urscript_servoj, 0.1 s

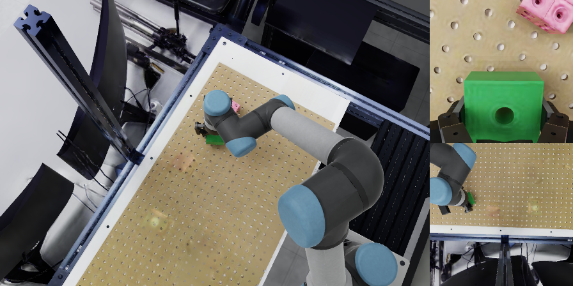R joints -210 -60 104 -134 -90 37, 582 -175 36, 0 1 -100, -92 -40 0, 59. Camera 375 231 1387, 14 -27 -95, -88 -47 1
servoj([-3.6580, -1.0538, 1.8193, -2.3358, -1.5672, 0.6470])
rq_move(78)

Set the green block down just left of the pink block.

servoj([-3.6577, -1.0332, 1.8253, -2.3611, -1.5676, 0.6467])
rq_move(199)
